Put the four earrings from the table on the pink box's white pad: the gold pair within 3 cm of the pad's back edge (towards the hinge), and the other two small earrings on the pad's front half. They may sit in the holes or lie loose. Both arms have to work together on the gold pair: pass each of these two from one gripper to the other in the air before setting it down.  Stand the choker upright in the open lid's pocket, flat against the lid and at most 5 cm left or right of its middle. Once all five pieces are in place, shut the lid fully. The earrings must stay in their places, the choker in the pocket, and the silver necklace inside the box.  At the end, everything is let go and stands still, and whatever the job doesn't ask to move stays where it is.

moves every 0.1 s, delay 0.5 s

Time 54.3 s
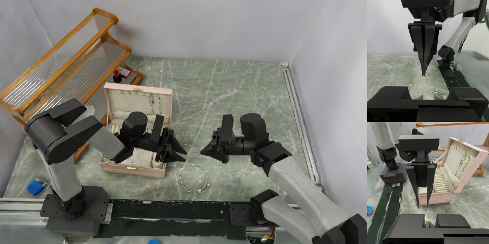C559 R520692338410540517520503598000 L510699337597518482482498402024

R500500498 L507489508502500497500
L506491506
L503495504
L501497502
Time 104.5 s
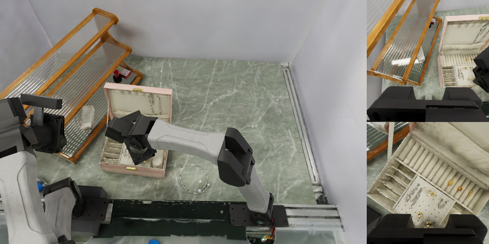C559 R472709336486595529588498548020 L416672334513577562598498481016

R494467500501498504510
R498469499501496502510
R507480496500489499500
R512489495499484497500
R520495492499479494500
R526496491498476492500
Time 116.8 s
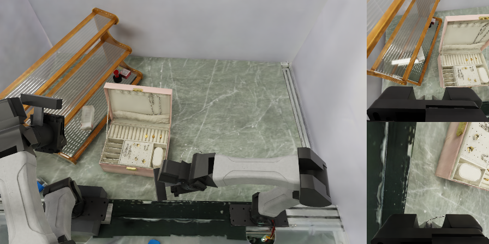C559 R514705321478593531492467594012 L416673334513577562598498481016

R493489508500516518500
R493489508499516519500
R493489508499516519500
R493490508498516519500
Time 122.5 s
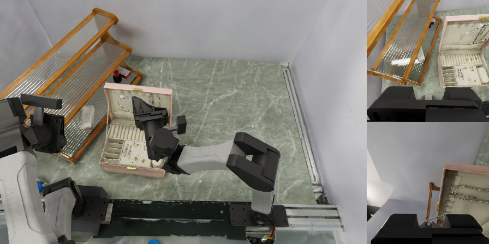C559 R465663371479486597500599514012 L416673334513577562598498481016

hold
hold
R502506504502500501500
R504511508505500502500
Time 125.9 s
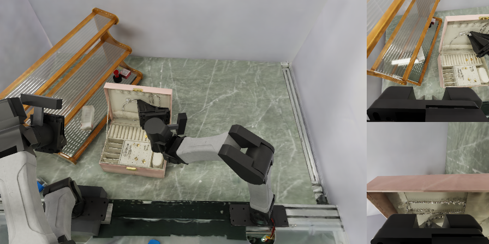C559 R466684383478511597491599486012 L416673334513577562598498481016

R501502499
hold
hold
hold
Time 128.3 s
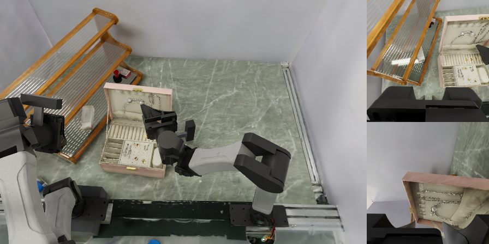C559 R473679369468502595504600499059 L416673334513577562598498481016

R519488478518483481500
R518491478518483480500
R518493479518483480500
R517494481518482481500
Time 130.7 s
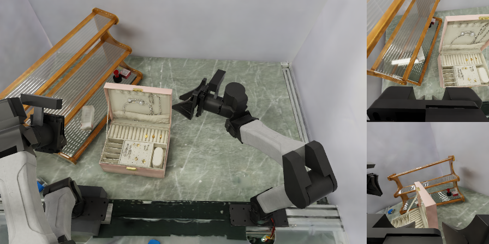C559 R498675378408507539539529587059 L416673334513577562598498481016

R486495504503497500500
R486496504502498500500
R486496505
R488496505
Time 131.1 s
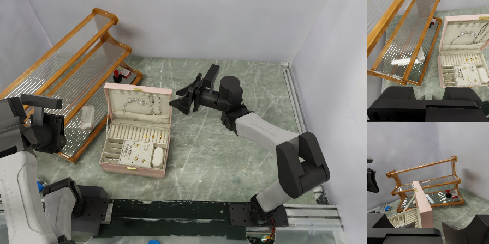C559 R496675382408508537538524589059 L416673334513577562598498481016

R491496504
R493496505
R494495505
R494495505
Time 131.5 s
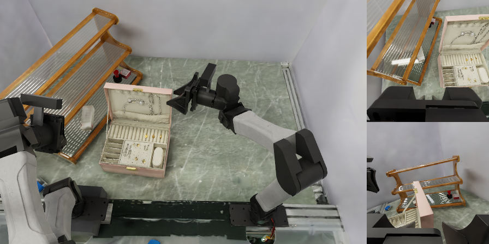C559 R493675382407508535536524590059 L416673334513577562598498481016

R494495504
R494495504
R496496503
R498498502
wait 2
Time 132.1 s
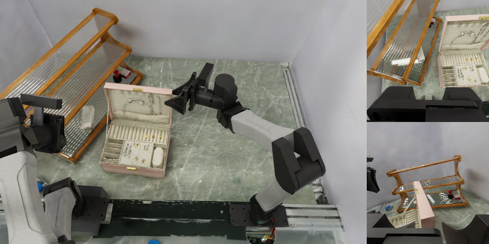C559 R492675382407508535536524590059 L416673334513577562598498481016

hold
hold
R499498495504498500484
R499497490507497500484
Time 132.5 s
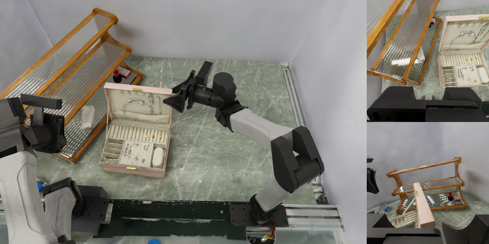C559 R491674383407507535536523591059 L416673334513577562598498481016

R498494482513494500500
R499494473517492499500
R501497466519490498500
R502498461521489498500
R502501460523487497500
R502504459523487496500
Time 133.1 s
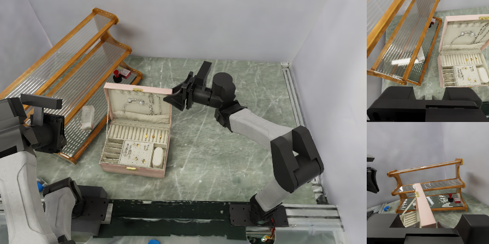C559 R489673383406505534534517593044 L416673334513577562598498481016

R502506460524487495500
R502508460524487495500
R502510462525487495500
R503512463525488494500
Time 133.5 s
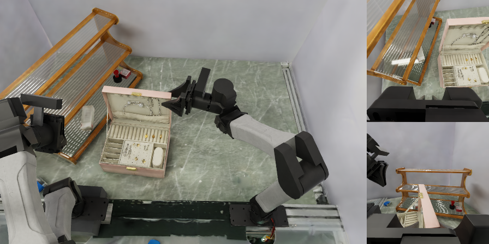C559 R488671375404500527527497596042 L416673334513577562598498481016

R502515464524488493500
R502516465525488493500
R502518467525489493500
R502519468525490493500
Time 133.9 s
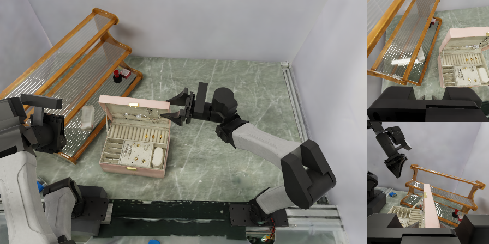C559 R487671365401500515515472595042 L416673334513577562598498481016

R503520470526490493500
R503521473526491492500
R503522476527493492500
R503522479527494492500
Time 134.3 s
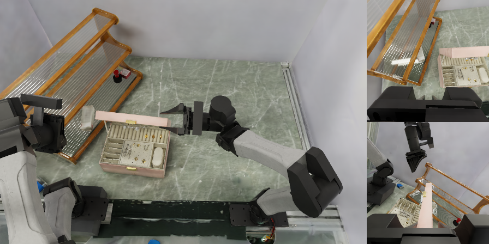C559 R485676354400507503499449586042 L416673334513577562598498481016

R503523482527495492506
R504524484527495492506
R504525486527496491500
R505527487527497491500
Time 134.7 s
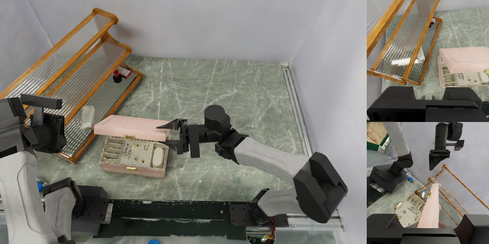C559 R483682344402517494484431571042 L416673334513577562598498481016

R505526490526498491500
R506527493525498490500
R506525495522499491500
R507525496519499491500
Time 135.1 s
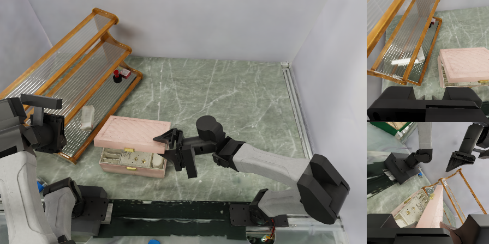C559 R482688339404528492473420554049 L416673334513577562598498481016

R512522498513500493500
R516517500508501495500
R521514501504501497500
R523509500503501498500
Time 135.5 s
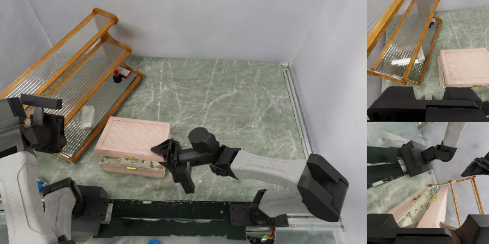C559 R481694335407538496463412532048 L416673334513577562598498481016

R527500499
R531495500
R532481500
R530469497
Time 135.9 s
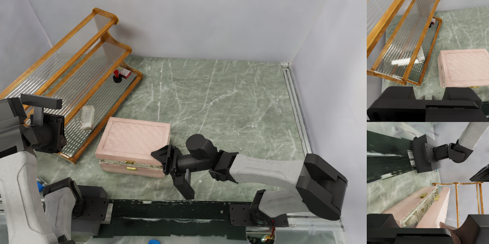C559 R483699334410543499458412522048 L416673334513577562598498481016

R522466497500498502500
R512460499502498506500
R505470500502498506500
R504485498501498504500
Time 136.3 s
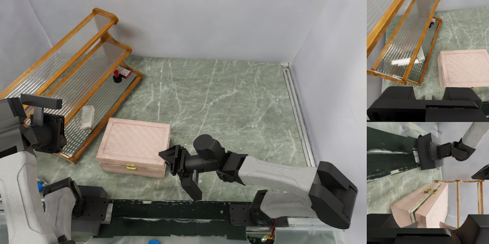C559 R491697335411545502456413522048 L416673334513577562598498481016

R502494498
R503496498
R503496499
R503496499
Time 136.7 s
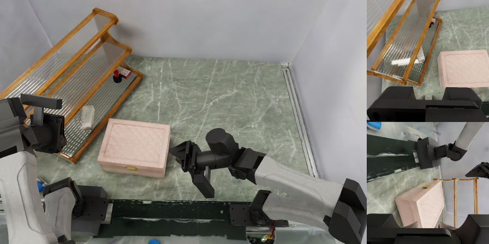C559 R497687334411545502456413521048 L416673334513577562598498481016

R502497498
R501499498
R501501499
R501503500
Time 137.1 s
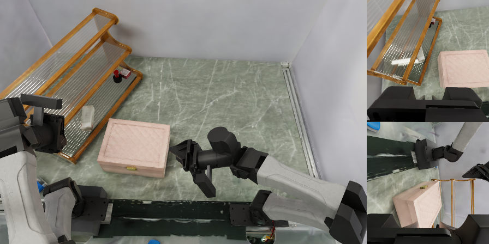C559 R497687334410544501457412521048 L416673334513577562598498481016

R501503500
R501503500
R501502500
R501503500
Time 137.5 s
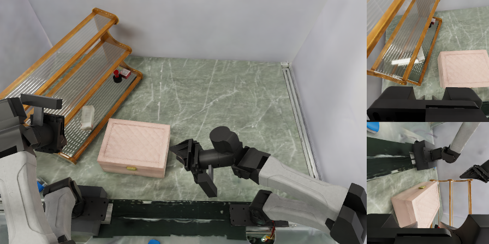C559 R497685334410543501458411520048 L416673334513577562598498481016

R501502500
R501503500
R501502500
R501503499
R500503499
R500503499
R500503499
R500503499
R500503500
R500502500
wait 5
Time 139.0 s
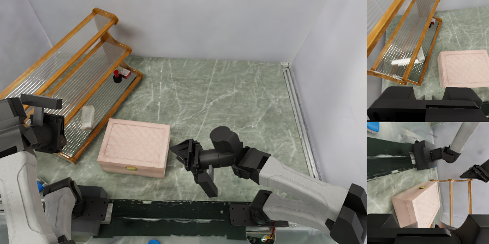C559 R498686334410543501458412521048 L416673334513577562598498481016

hold
hold
hold
hold
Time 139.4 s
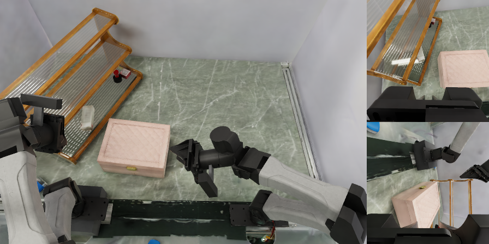C559 R498686334410543501458412521048 L416673334513577562598498481016

hold
hold
hold
hold
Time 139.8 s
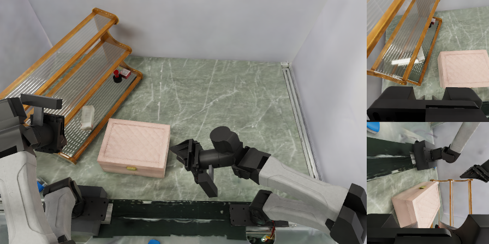C559 R498686334410543501458412521048 L416673334513577562598498481016

done
